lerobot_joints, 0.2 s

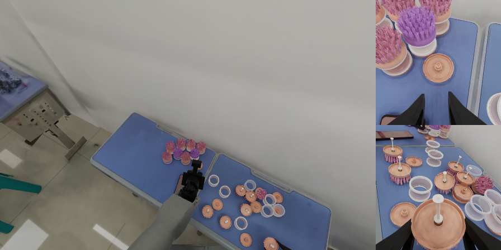R joints 27 -58 54 90 -9 36 -33, 168 -273 98, 82 44 -36, 54 -81 23, 50. L joints -3 12 -37 -77 23 17 -20, 485 16 57, 72 -18 -67, -25 -97 0, 26. Torso joints -100. Base. Camera 161 61 972, 56 -1 -83, -1 -100 0
{"right_j1.pos": 26.8, "right_j2.pos": -57.9, "right_j3.pos": 54.4, "right_j4.pos": 90.4, "right_j5.pos": -8.8, "right_j6.pos": 35.6, "right_j7.pos": -33.4, "right_grip.pos": 56, "left_j1.pos": -3.1, "left_j2.pos": 12.5, "left_j3.pos": -37.3, "left_j4.pos": -76.6, "left_j5.pos": 22.9, "left_j6.pos": 16.8, "left_j7.pos": -19.9, "left_grip.pos": 28, "t1.pos": -100.0, "forward.pos": 0.0, "left.pos": 0.0, "turn_left.pos": 0.0}

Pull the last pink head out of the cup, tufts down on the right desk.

{"right_j1.pos": 24.7, "right_j2.pos": -55.2, "right_j3.pos": 55.2, "right_j4.pos": 86.3, "right_j5.pos": -18.0, "right_j6.pos": 40.2, "right_j7.pos": -26.4, "right_grip.pos": 49, "left_j1.pos": -2.4, "left_j2.pos": 12.3, "left_j3.pos": -37.2, "left_j4.pos": -75.7, "left_j5.pos": 22.9, "left_j6.pos": 16.5, "left_j7.pos": -19.7, "left_grip.pos": 29, "t1.pos": -100.0, "forward.pos": 0.0, "left.pos": 0.0, "turn_left.pos": 0.0}
